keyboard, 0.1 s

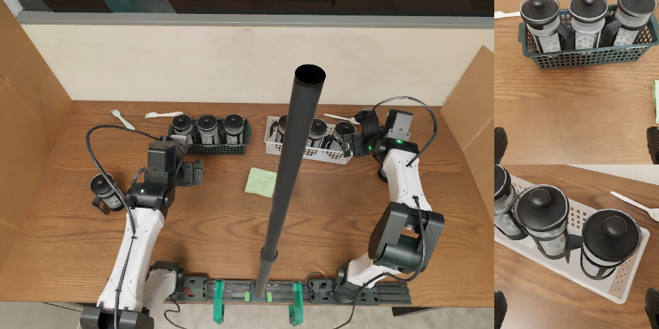R 344 763 573, -24 68 70, 95 1 32, 91. L -175 730 453, 7 65 75, 100 0 -9, 92. Camera 979, 1 85 53, 100 -1 0

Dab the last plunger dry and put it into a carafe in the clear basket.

R> a13 r3 s25 e3
